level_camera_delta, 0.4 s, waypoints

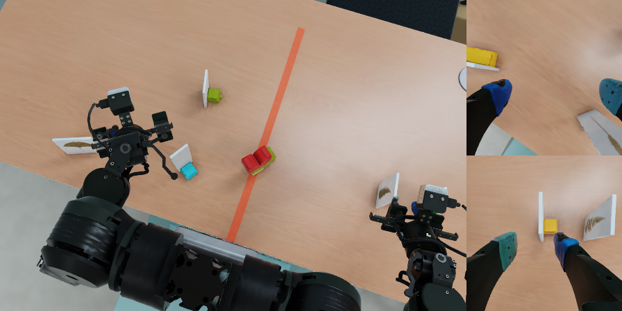R 354 877 137, 13 72 68, 97 4 -23, 34. L -217 895 309, -17 84 51, 96 2 28, 85. Camera 1050, 0 96 27, 100 0 0

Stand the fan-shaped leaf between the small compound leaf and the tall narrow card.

R500500500500500500501 L352526484490439496505
